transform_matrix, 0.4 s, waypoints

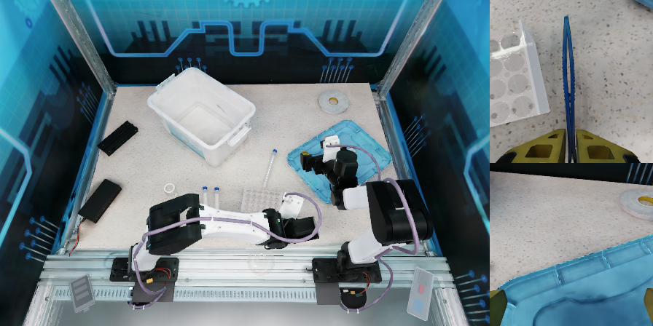R 382 -253 87, 90 20 -38, 23 -97 3, 93. L 145 -125 50, 54 -22 -81, -38 -92 0, 5. Camera -169 0 953, 50 0 -87, 0 -100 0
right matrix: 0.363 0.231 0.903 0.382 0.117 -0.972 0.202 -0.253 0.924 0.033 -0.380 0.087; gripper: 0.093
left matrix: 0.751 -0.384 0.537 0.145 -0.313 -0.923 -0.222 -0.125 0.581 -0.001 -0.814 0.050; gripper: 0.005

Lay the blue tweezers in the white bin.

right matrix: 0.362 0.231 0.903 0.382 0.117 -0.972 0.202 -0.253 0.925 0.033 -0.379 0.087
left matrix: 0.832 -0.194 0.520 0.234 -0.127 -0.979 -0.161 -0.082 0.540 0.068 -0.839 0.171; gripper: 0.000
